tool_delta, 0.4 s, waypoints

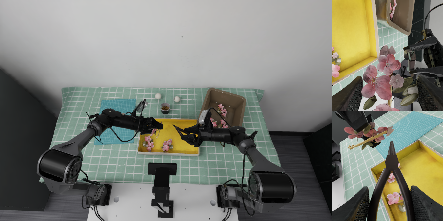R 81 738 323, -88 43 22, 39 36 84, 46. L -50 724 343, 86 50 1, 50 -86 -8, 59. Camera 926, -1 86 52, 100 1 0

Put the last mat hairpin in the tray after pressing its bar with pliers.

R500511501495497542484 L491485495536496494487
